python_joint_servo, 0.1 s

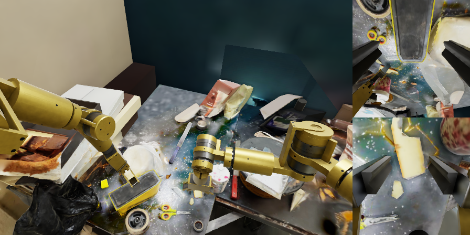R joints -13 100 2 -52 59 86 86, 444 -56 15, 30 -5 -95, -13 -99 0, 57. L joints -67 109 -113 114 -20 24 -155, 416 206 167, 16 -21 -97, 80 60 0, 89. Camera -28 28 879, 75 2 -66, 3 -100 0
right.servo_j([-0.226, 1.740, 0.042, -0.899, 1.029, 1.497, 1.497])
right.gripper.move(0.057)
left.servo_j([-1.178, 1.902, -1.976, 1.993, -0.341, 0.426, -2.712])
left.gripper.move(0.089)

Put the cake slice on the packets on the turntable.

right.servo_j([-0.224, 1.739, 0.044, -0.899, 1.031, 1.497, 1.496])
right.gripper.move(0.029)
left.gripper.move(0.091)
